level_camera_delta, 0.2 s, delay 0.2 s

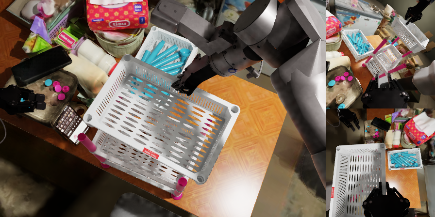R 33 596 271, -45 89 9, 47 15 87, 12. L -292 687 264, 88 47 7, 35 -53 -77, 27. Camera 1018, 0 94 34, 100 0 0

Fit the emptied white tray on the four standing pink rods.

R463514496500491500488 L500500500500500500499
